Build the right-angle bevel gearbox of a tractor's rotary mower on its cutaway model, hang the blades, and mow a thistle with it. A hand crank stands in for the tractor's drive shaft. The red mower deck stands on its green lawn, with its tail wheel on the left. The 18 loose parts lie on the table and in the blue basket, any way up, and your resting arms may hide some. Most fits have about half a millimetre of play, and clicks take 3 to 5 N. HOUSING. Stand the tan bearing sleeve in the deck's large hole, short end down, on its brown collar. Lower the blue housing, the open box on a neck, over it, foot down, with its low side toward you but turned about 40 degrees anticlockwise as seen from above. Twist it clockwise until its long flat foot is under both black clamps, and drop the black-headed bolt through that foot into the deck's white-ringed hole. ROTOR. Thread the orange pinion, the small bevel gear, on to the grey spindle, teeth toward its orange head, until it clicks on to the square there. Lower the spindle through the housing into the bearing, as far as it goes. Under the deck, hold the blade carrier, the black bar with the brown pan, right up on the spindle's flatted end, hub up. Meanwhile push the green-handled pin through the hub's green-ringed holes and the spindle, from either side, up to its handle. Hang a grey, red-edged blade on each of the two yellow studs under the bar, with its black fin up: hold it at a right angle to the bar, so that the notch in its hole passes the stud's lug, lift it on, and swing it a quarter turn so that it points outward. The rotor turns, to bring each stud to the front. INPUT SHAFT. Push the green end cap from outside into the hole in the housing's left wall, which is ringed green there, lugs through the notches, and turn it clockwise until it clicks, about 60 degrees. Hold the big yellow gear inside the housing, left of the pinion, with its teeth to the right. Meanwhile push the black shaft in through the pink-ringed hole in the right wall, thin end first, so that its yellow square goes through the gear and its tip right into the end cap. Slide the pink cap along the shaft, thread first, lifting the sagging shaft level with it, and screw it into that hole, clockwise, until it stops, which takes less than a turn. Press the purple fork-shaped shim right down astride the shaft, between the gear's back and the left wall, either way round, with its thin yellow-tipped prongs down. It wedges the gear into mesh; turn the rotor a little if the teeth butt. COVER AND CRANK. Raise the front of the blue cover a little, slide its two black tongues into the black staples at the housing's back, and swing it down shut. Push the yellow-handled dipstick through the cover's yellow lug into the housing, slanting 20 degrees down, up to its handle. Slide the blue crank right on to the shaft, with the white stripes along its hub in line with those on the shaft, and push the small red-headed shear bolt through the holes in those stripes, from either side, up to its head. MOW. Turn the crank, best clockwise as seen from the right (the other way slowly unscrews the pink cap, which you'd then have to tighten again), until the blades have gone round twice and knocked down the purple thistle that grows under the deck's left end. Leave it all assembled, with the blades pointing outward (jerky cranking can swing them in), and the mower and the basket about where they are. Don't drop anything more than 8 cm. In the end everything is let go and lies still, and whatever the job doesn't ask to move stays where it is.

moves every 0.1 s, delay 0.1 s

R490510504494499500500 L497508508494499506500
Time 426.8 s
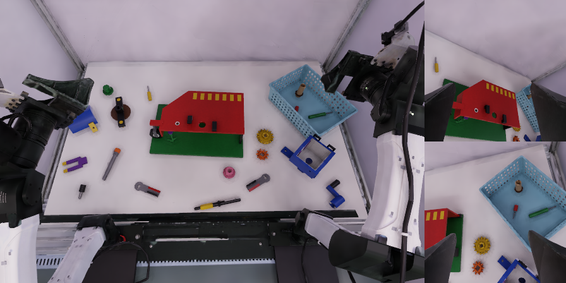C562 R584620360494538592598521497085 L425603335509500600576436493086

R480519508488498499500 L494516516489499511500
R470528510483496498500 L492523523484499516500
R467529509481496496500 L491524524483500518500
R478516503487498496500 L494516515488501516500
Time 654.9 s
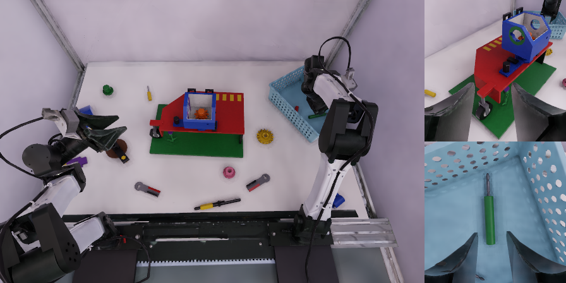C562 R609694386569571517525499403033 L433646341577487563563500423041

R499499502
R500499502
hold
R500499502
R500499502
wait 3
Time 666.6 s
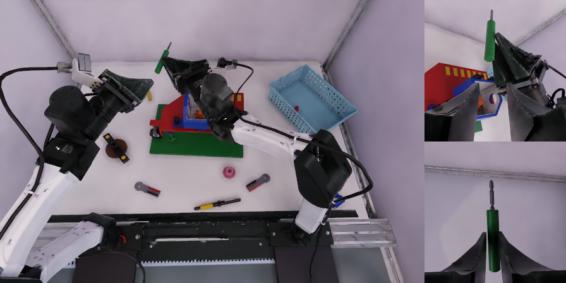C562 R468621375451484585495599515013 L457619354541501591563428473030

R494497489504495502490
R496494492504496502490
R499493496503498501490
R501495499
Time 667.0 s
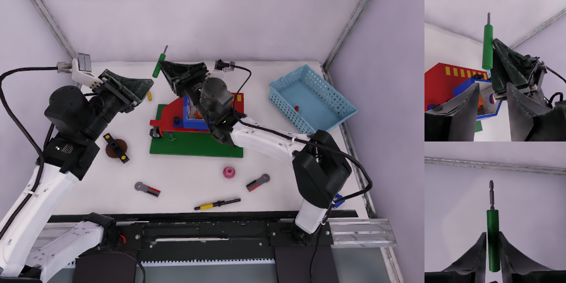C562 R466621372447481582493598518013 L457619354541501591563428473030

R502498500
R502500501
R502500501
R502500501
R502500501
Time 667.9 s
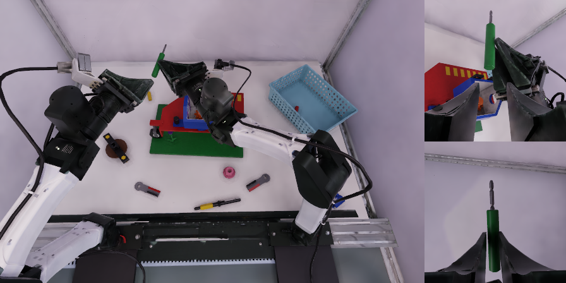C562 R466620372446481582493598519013 L457619354541501591563428473030

R502500501
hold
L501501509502501504500
L501501515503502507500
L502501517503502508500
R501498500 L504497516503502506500
R501497499 L504493513504501503500
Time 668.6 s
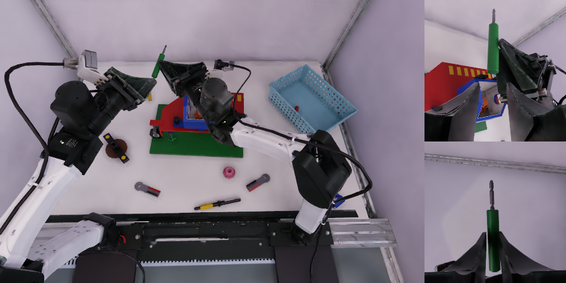C562 R466621372446482582494598518013 L458622358542506590566430473030

R500497499 L503490512505500501500
R500497499 L504491512504500501500
R501497499 L503492511504500501500
R501497500 L502490511504500500500
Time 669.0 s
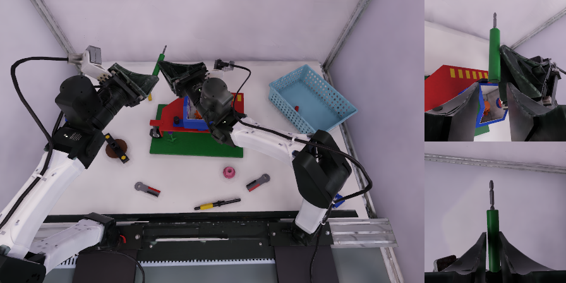C562 R466621372446482582494598518013 L459622361542506590567431473030

R501497499 L503490511504500500500
R501497500 L502491510504500500500
R500498500 L502491508504500500500
L501491505504500500500
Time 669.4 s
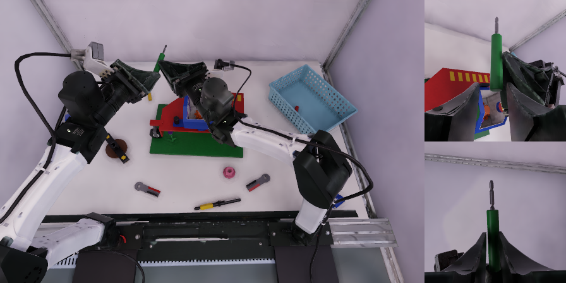C562 R466620372446481582494598518013 L460622363542506590567431473030

L500491503504500500500
L500490503504500500500
L500491503504500500500
L500492503504500500500
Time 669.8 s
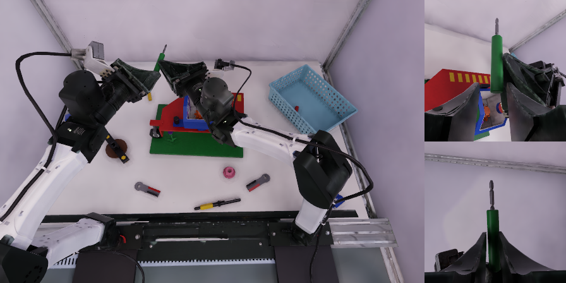C562 R466620372446481582494598518013 L460621363542505590567431472030

L500495502
L500498501
hold
hold
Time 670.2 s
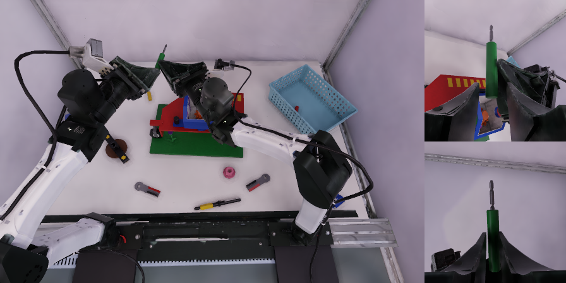C562 R466620372446481582494598518013 L460619364542502591567432470030

hold
hold
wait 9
L500501500499500500471
L500502500499500500471
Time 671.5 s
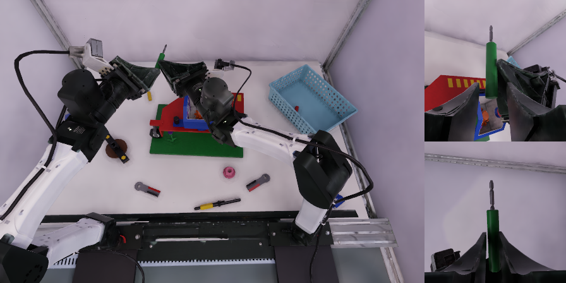C562 R466620372446481582494598518013 L460619364542502591567432470020

L500502500499500500482
L500501499499500500488
L500501499499500500488
L500501500499500500488
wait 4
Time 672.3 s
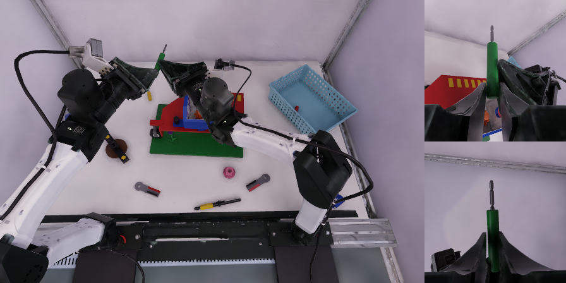C562 R466620372446481582493598518013 L460619364542502591567432470014

R500500500500500501514
R500500500500500500513
R500500500500500500512
hold
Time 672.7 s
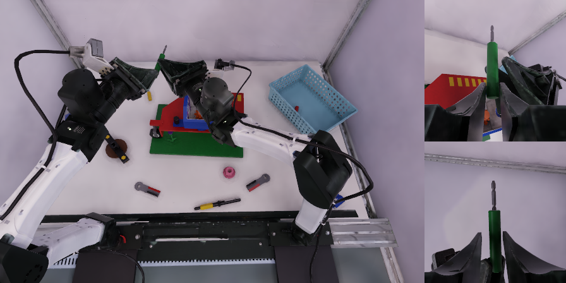C562 R466620372446481582493598518025 L460620364542504591567432471014

L500498500
L500498500
L500497500
R505500496500502500500 L500498500
R510499492 L500498500
R512500491501503500500 L500498500
R512502488 L500498500
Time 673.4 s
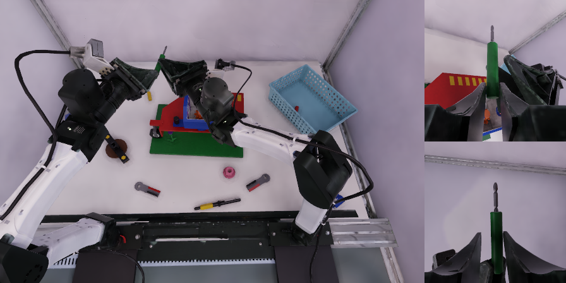C562 R467620372447481583494598518025 L460620364542504591568432471014

R510503486 L500498500
R508506486500500499500 L500498500
R505507485
R505507484
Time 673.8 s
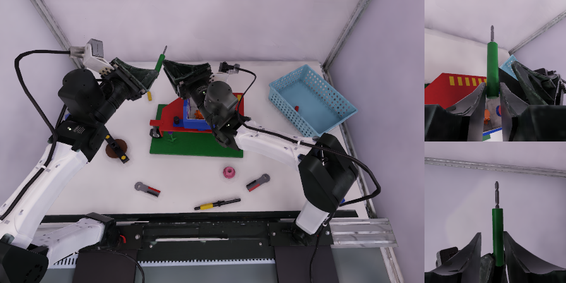C562 R469621370448481584493598518025 L460620364542503591567432471014

R504507484500498499500
R504507485
R503506489
R502504491
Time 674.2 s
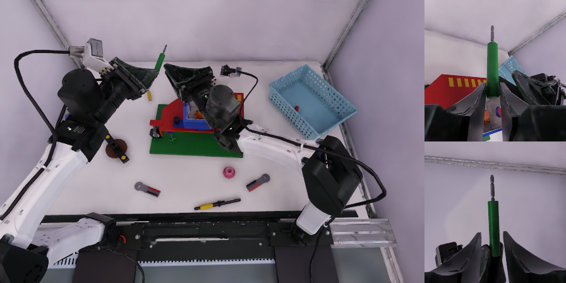C562 R470621368448481583493598518025 L460619364542503591567432471014

R501504491
R501504491
R501504491
R501503493
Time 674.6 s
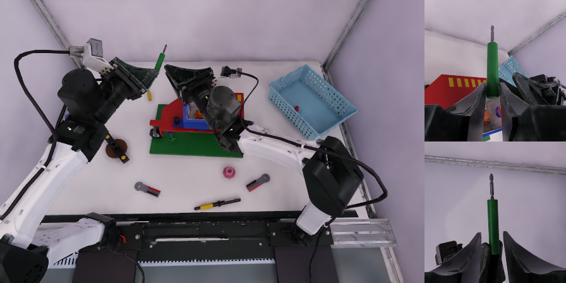C562 R471622367448481583493598518025 L460619364542503591567432471014

R501501496
hold
hold
hold
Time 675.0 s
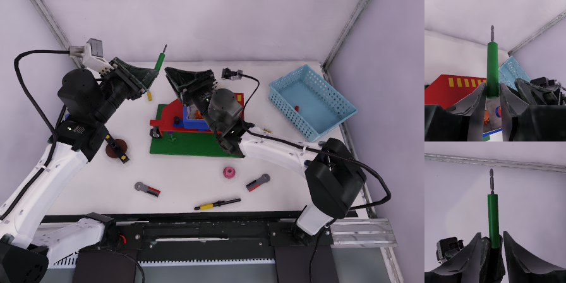C562 R471622365447481583493598518025 L460619364542503591567432471014

hold
hold
R505505487500500499520 L487495498502496504490
R511508474501500498520 L474488495504493508490
R511507474501500498515 L474488495504493508490
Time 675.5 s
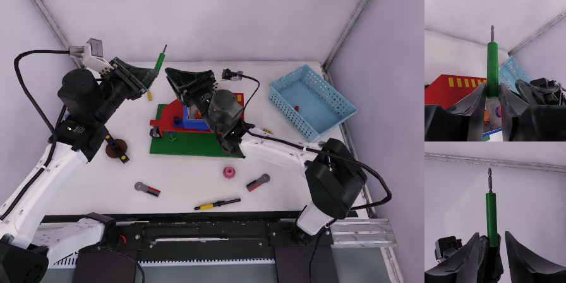C562 R472625363446483583495598517044 L459619364542503591568433471014

R498504480504500493500 L466481491506491512490
R484506490506501488500 L463476489507489515490
R480514495505501486500 L466479490506490515490
R473520497505501482500 L463477487507488517490
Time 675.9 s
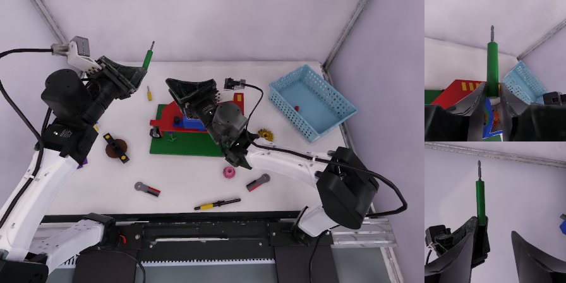C562 R471625355444482581501597523045 L451613361535500594576442471014

R469525502506501479500 L461478486507488518490
R471523505505502480500 L465485488505489517490
R468525502507501478500 L463483485505488518490
R467526500508501477500 L463482482505487519490
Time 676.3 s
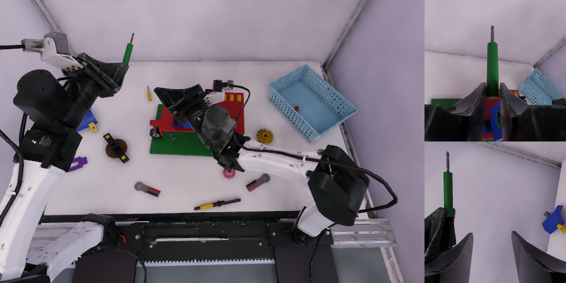C562 R464630353440486579517594529045 L442606357527496596585454474014

R473521502507501481500 L470487486503489516490
R470527501508501479500 L468485483504488516490
R469531500508501477500 L467486481503488517490
R464535499510501474500 L464487479502487518490
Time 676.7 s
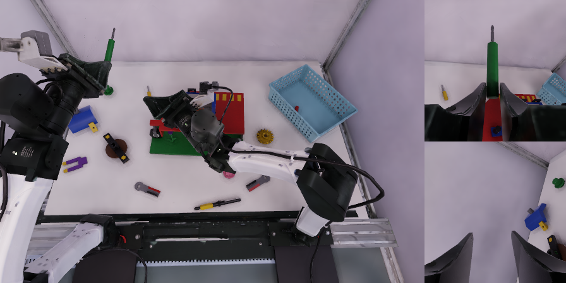C562 R456635351438489577532587538045 L435600352521494598592468479014

R461541496510500472500 L464485476503486518490
R471535499507501477500 L473490481502489514490
R474536501507501478500 L476494483500490513490
R474537502507501478500 L476497485499490513490
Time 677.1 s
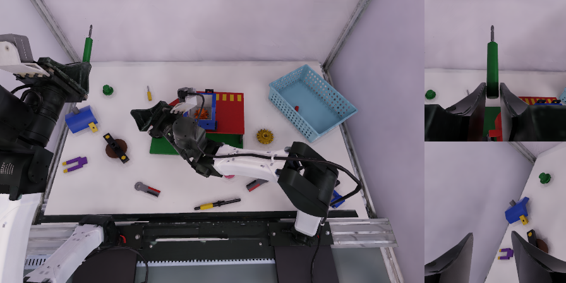C562 R447644347434496575548574547045 L428595345513490599597481485014

R476532502506501481500 L477499488498490511490
R473540499506500479500 L479497485499491511490
R474544497506500478500 L480496483499491510490
R476540499506501480500 L481496485499491510490
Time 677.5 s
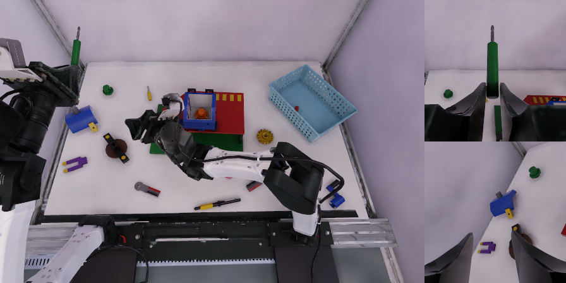C562 R440652345433501574559561553045 L423593341508490599599489491014

R476544498506500479500 L481496485499491509490
R477547497506500478500 L482498486498492509490
R479544498505500479500 L483499488498492508490
R480548496505500478500 L487501492498494506490
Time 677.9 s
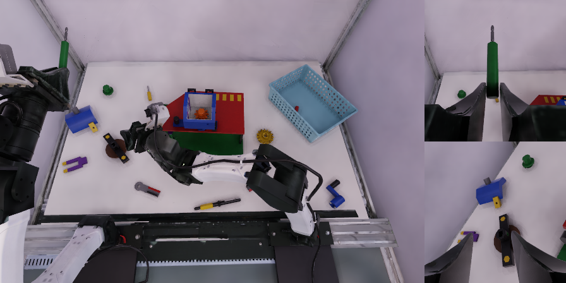C562 R434663342432508573567546558045 L420591337503489599600496496014

R481550495506500478500 L491502495497495504490
R483548496506500479500 L492503498497496503490
R483551494506500478500 L492504499497496502490
R485550494506499478500 L493503499497496502490
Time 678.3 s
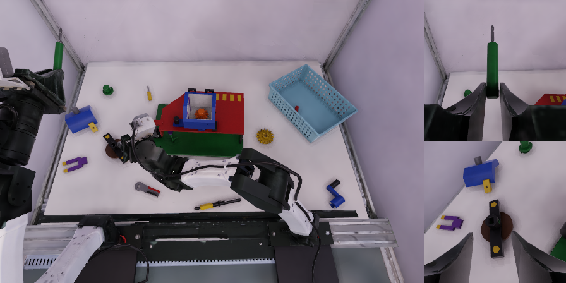C562 R429675339432516571572529563045 L419590336502489599600498497014

R487544495506500481500 L493504499497496502490
R490540495505500483500 L495503499498497502490
R492536497505500485500 L496502499
R493531499504500487500 L498502500
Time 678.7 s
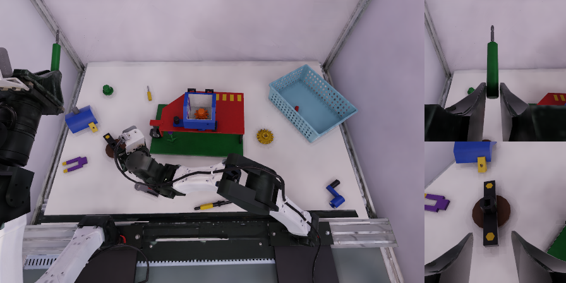C562 R425686335432522570574514566045 L418591335500490600600500500014

R494527500503501489500
R496521501502501491500
R496519501501502493500
R497518501501502493500
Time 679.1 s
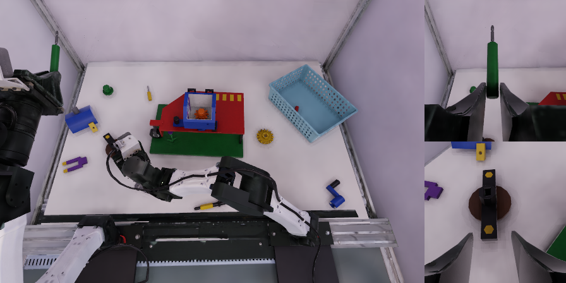C562 R424690334433524570573506568045 L418591335499491600600500501014

R496520501501502493500
R496522500501501493500
R496523500501501493500
R497521501501501494500
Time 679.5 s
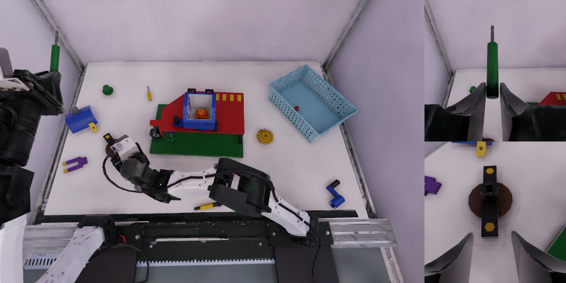C562 R424692333433526570573502568045 L418591335499491600600500501014

R497517502500502495500
R498513503500502496500
R498511503500502497500
R498510503500502497500
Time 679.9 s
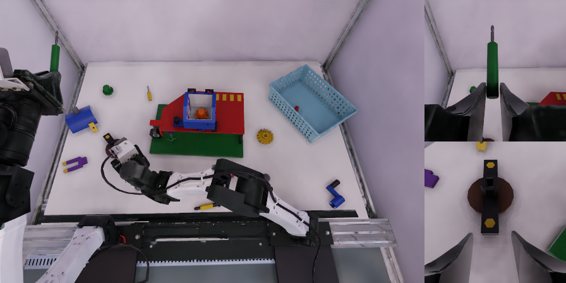C562 R424694333434526570573500569045 L418591335499491600600500501014

R498510503500502498500
R499510502499502498500
R500509501
R501505500
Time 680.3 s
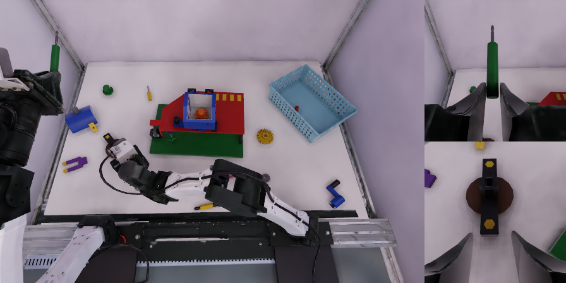C562 R423696334435528571574498568045 L418591335499491600600500501014

hold
R499498500
R499497500
R499497500
R499498500
R499498500
R499498500
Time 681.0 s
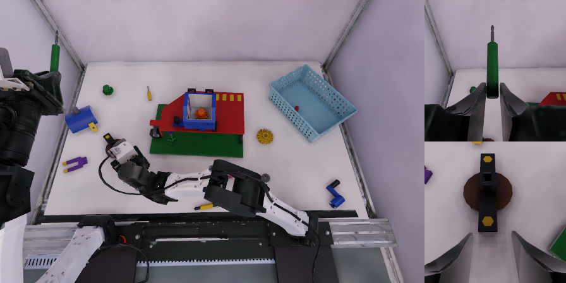C562 R423697334436529571574498567045 L418591335499491600600500501014

R499498500
R499498500
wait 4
R496504508500501501500
R493508514499503502500
R492512519499503502500
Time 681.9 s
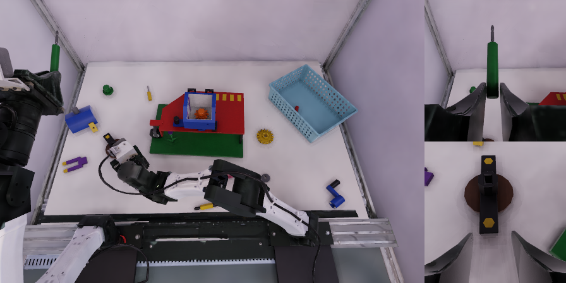C562 R421696334435527571574500567045 L418591336499491600600500501014

R497516515498503500500
R500520514499502498500
R499517512
R496514510
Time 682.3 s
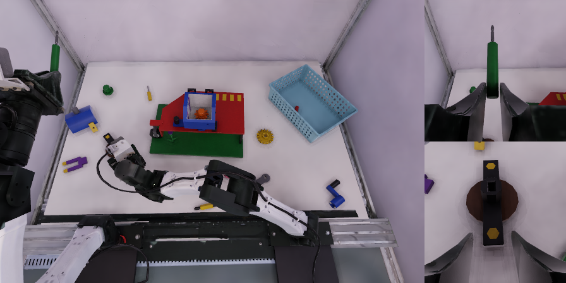C562 R419699337436526572575501566045 L418591336499491600600500501014

R497514508500500498500
R498514508500499497500
R499515509500499497500
R499515510500500497500
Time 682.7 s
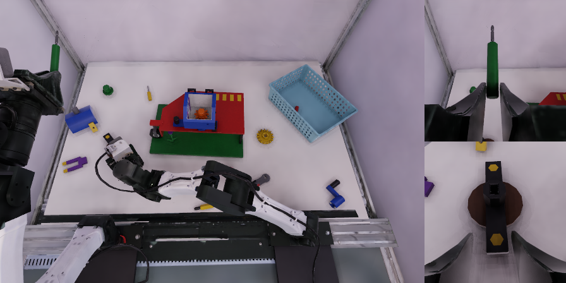C562 R416700338436526572575502566045 L418591336499491600600500501014

R500515509500500497500
R502514508500499496500
R503511506500499496500
R503509506500499496500
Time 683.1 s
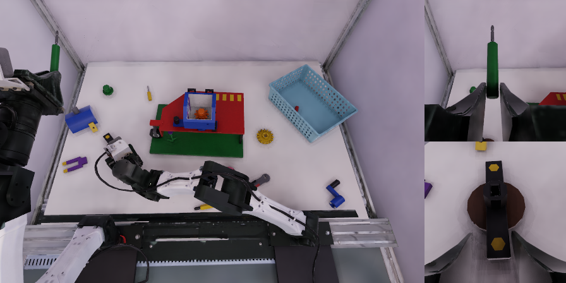C562 R415702338436526572575502566045 L418591336499491600600500501014

R503508506500499497500
R503509505500499497500
R504510505500499497500
R503509503500500497500
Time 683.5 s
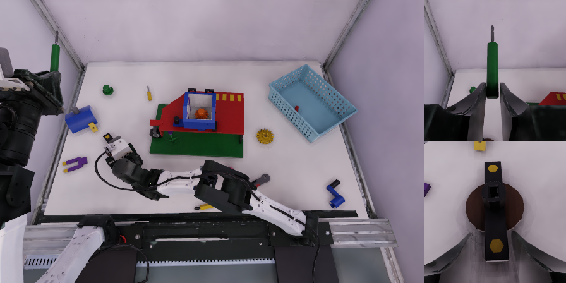C562 R416703340436526572575501566045 L418591336499491600600500501014

R502505500
R501502498
R499499498
R499498498
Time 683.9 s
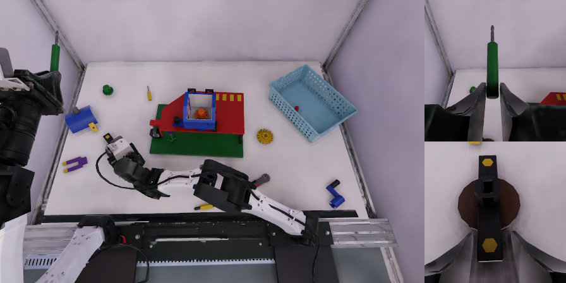C562 R416705340437528572575499566045 L418591336499491600600500501014

R499498499
R500498499
R500498500
hold
R500498500
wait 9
R500498500500500500460
R500498500500500500460
R500498501500500500466
R500499500500500500474
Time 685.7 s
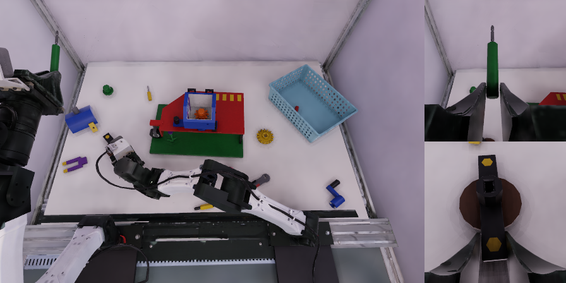C562 R417705341437528572575499566026 L418591336499491600600500501014

R500499500500500500474
R500498500500500500474
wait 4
R500489501
R500480501
R501474501
R503468501500500499490
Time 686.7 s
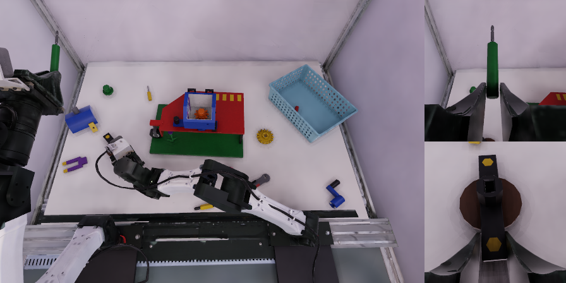C562 R417704340437529572575498566026 L418591336499491600600500501014

R502465501
R500461501
R498463502501500504490
R496464502502500505490
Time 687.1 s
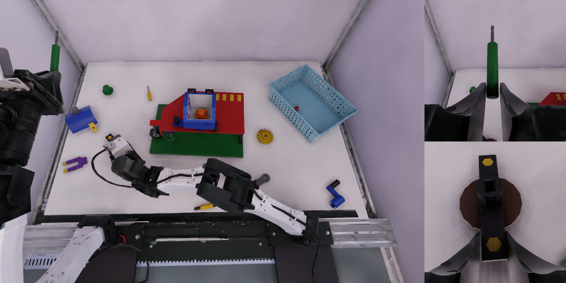C562 R419703340439534572575495566026 L418591336499491600600500501014

R494465503502500507490
R493466503502500507490
R493466504502500508490
R493466504502500508490
